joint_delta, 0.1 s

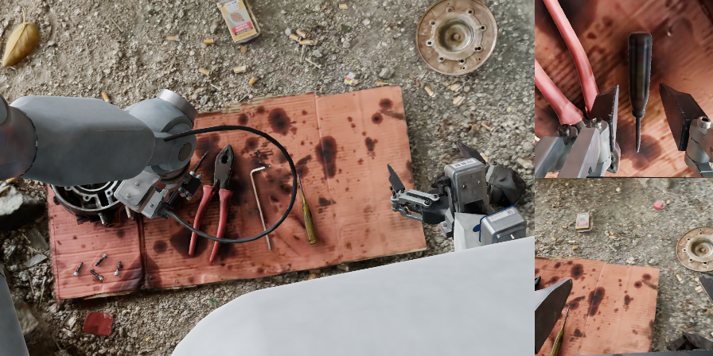R joints -113 72 29 123 12 -15 3, 314 -218 266, 82 11 -56, 14 -99 1, 101. L joints -7 -74 111 -70 68 -29 15, 383 138 32, -1 1 -100, 68 74 0, 34. Camera 97 40 1205, 23 -4 -97, -18 -98 0

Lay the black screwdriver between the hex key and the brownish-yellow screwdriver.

L511495502515504503494501
